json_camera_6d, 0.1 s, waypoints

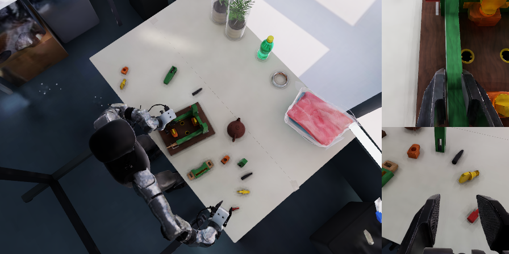R 150 340 1116, 53 -54 66, 82 52 -24, 42. L -77 -31 1274, 64 -14 76, 46 86 -23, 14. Camera 1257, -1 -26 -97
{"right": {"position": [0.150, 0.340, 1.116], "rotation": [0.214, -0.664, -0.717, 0.822, 0.519, -0.236], "gripper": 0.042}, "left": {"position": [-0.077, -0.031, 1.274], "rotation": [0.616, -0.495, -0.613, 0.461, 0.857, -0.230], "gripper": 0.014}}

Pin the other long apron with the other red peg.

{"right": {"position": [0.141, 0.374, 1.131], "rotation": [0.537, -0.499, -0.680, 0.513, 0.833, -0.206], "gripper": 0.042}, "left": {"position": [-0.077, -0.031, 1.274], "rotation": [0.615, -0.495, -0.613, 0.463, 0.857, -0.227], "gripper": 0.000}}
